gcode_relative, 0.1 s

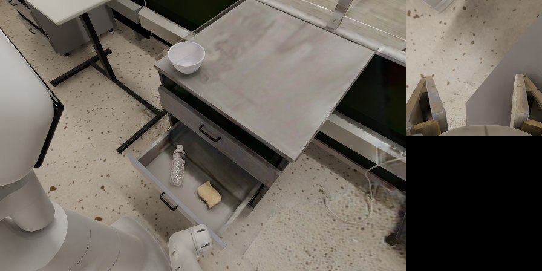R 245 -183 -386, 8 9 -99, 75 66 12, 99. Camera 199 -277 577, 36 38 -85, 72 -69 0

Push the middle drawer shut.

G91 G1 X6.2 Y0.9 Z-0.6 A0.5 B-0.3 C-0.5 S99.9
